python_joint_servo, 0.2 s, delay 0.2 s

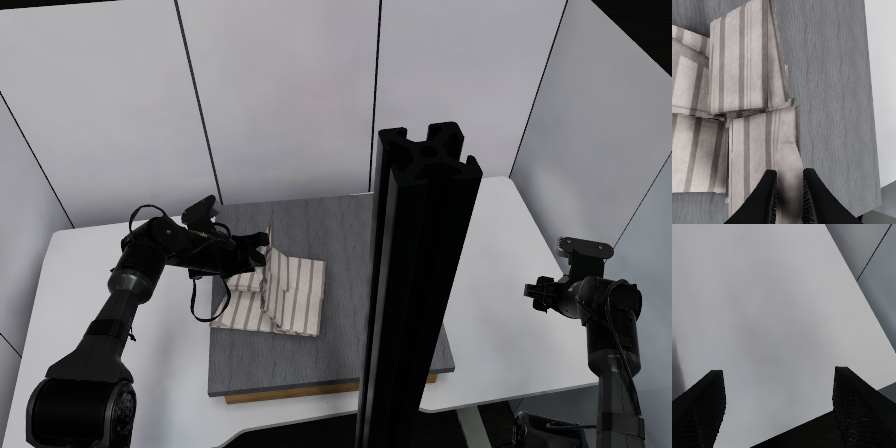R joints -23 46 -43 1 57 -1, 195 -387 264, 56 -20 -81, -38 -93 -3, 56. L joints -14 85 -74 -37 56 2, 343 113 282, 31 -59 -74, -13 -80 59, 12. Camera -258 74 1049, 65 -11 -75, -17 -99 0
right.servo_j([-0.397, 0.797, -0.756, 0.022, 0.986, -0.020])
right.gripper.move(0.056)
left.servo_j([-0.243, 1.492, -1.287, -0.639, 0.981, 0.039])
left.gripper.move(0.012)

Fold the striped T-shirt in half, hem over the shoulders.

right.gripper.move(0.058)
left.servo_j([-0.117, 1.489, -1.139, -0.823, 0.934, 0.332])
left.gripper.move(0.000)
